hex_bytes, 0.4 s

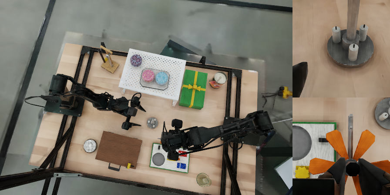R 109 990 65, -34 94 5, 16 0 99, 11. L -26 1097 190, 80 53 -27, -32 0 -95, 79. Camera 1147, 0 96 27, 100 0 0

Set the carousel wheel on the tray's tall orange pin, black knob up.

5D26338827E788484DFFF800800800800800800022
